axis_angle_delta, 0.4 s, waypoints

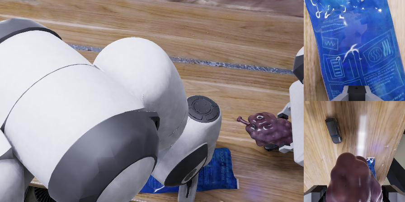R 450 -231 169, -1 50 -86, -100 -1 0, 67. L 385 -38 25, 0 1 -100, 100 -1 0, 0. Camera -14 -14 884, 57 10 -82, 17 -99 0

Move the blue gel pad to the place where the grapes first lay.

right gripper: 2.7
left position: 0.1 -1.2 -1.2; rotation: -0.26 0.52 0.81 0.9
